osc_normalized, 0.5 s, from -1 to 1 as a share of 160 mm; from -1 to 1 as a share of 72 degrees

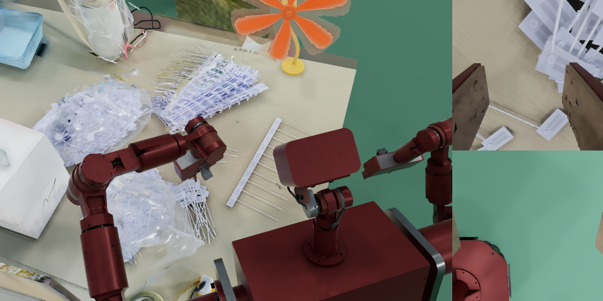R 338 -411 60, 25 2 -97, -2 -100 -3, 74. L 484 122 73, 10 -1 -99, -29 96 -4, 37. Camera -138 226 1161, 52 -16 -84, -29 -96 0

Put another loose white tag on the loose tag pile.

[0.000, 0.000, 0.000, 0.000, 0.000, 0.000, -1.00, 0.268, 0.042, -0.049, -0.039, -0.025, 0.464, 0.02]
